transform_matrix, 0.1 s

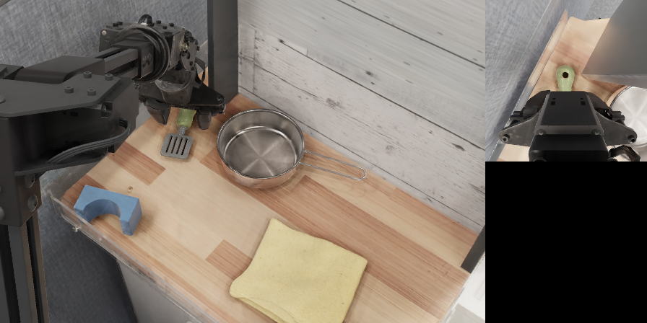R 352 200 27, 24 13 -96, 46 -89 -1, 37. Camera 12 -154 596, 47 37 -81, 62 -79 0
matrix: 0.854 0.461 0.240 0.352 0.442 -0.887 0.132 0.200 0.274 -0.007 -0.962 0.027; gripper: 0.037

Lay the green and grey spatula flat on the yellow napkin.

matrix: 0.848 0.465 0.254 0.356 0.445 -0.886 0.135 0.202 0.287 -0.001 -0.958 0.021
